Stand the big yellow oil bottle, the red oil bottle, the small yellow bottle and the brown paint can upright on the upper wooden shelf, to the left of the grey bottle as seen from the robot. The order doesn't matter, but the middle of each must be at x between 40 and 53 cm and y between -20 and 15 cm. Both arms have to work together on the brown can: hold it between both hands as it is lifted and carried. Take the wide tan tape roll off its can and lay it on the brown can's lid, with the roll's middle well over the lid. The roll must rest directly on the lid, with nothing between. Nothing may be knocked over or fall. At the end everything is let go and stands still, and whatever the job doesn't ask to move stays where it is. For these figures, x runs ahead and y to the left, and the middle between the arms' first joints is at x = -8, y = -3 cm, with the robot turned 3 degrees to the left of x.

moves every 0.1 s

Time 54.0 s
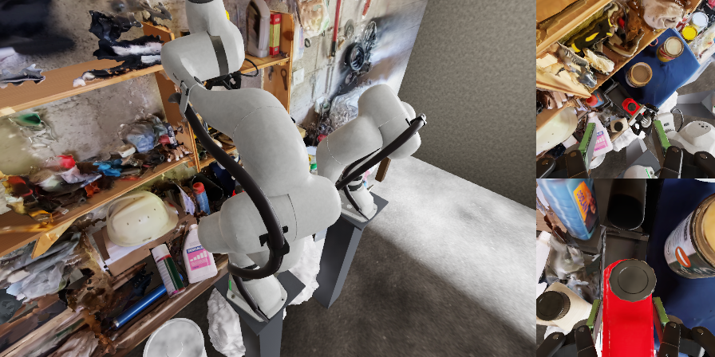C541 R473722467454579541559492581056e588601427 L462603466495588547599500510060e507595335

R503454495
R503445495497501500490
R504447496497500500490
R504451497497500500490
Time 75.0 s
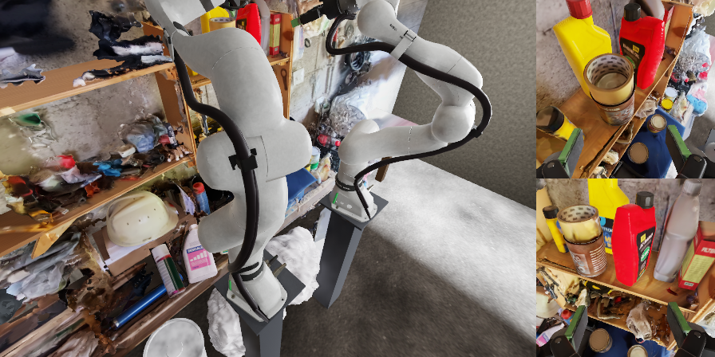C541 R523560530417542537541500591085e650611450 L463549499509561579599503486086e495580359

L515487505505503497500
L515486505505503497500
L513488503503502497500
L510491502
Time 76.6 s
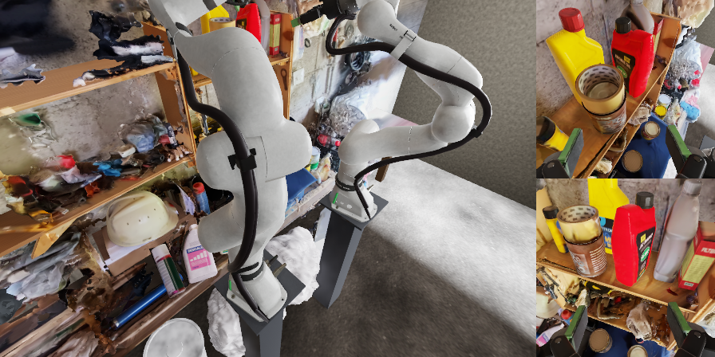C541 R523560530417542537541500591085e650611450 L467545501513557581599500484086e495580359

hold
hold
hold
hold
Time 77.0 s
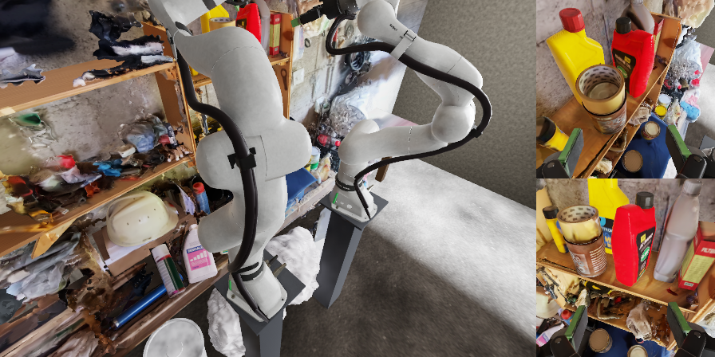C541 R523560530417542537541500591085e650611450 L466545501513557581599500484086e495580359

hold
hold
hold
hold
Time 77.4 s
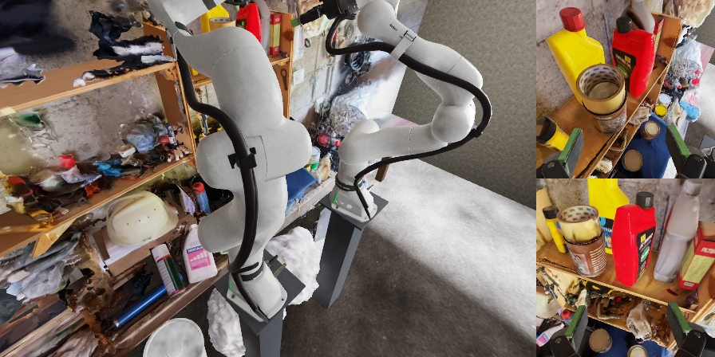C541 R523560530417542537541500591085e650611450 L466545501513557581599500484086e495580359

hold
hold
hold
hold
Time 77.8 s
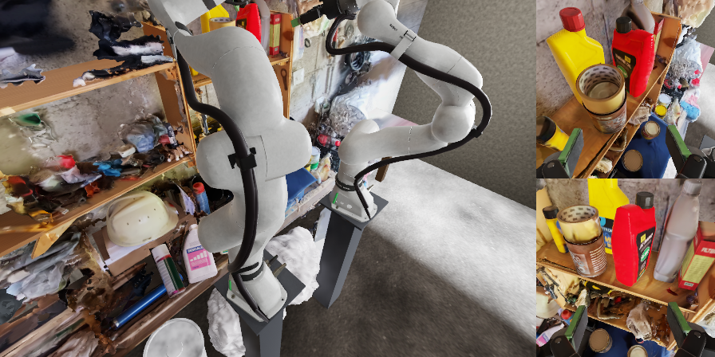C541 R523560530417542537541500591085e650611450 L466545501513557581599500484086e495580359

hold
hold
hold
hold
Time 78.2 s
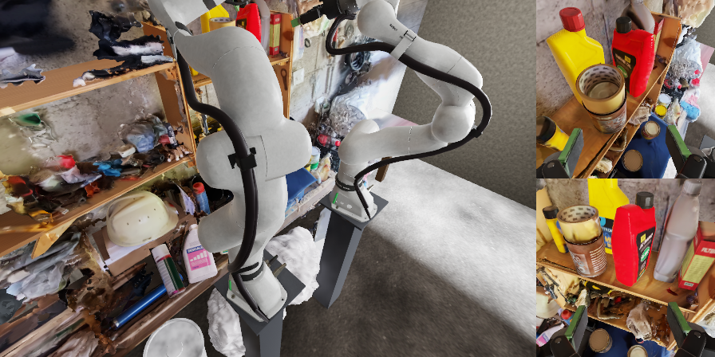C541 R523560530417542537541500591085e650611450 L466545501513557581599500484086e495580359

done
